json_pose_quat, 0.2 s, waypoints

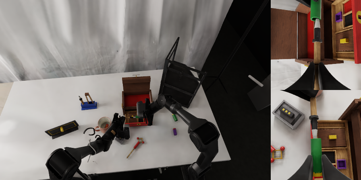R 312 -39 145, 6 51 -86, 100 -2 5, 14. L 304 74 141, 78 -45 -43, -46 4 -89, 8. Camera -121 25 1057, 56 -4 -82, -9 -100 -1
{"right": {"position": [0.312, -0.039, 0.145], "rotation": [0.166, -0.684, -0.680, -0.206], "gripper": 0.014}, "left": {"position": [0.304, 0.074, 0.141], "rotation": [0.219, -0.492, 0.687, -0.488], "gripper": 0.008}}

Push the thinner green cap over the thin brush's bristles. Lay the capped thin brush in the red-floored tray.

{"right": {"position": [0.311, -0.038, 0.146], "rotation": [0.167, -0.680, -0.683, -0.208], "gripper": 0.000}, "left": {"position": [0.305, 0.062, 0.146], "rotation": [0.218, -0.485, 0.687, -0.495], "gripper": 0.000}}
